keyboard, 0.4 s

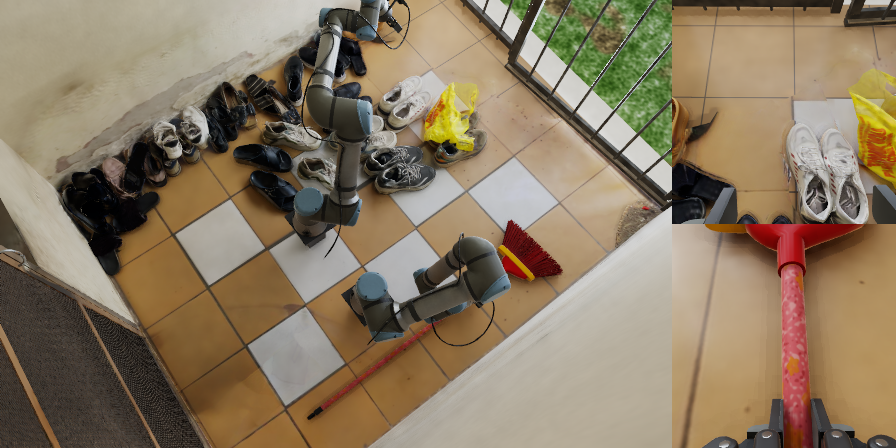R 615 2452 617, 51 78 37, 58 0 -81, 20. L 236 1942 1630, 40 87 28, 60 -2 -80, 87. Camera 2482, 0 93 36, 100 0 0

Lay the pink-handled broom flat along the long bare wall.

R> f4 x20
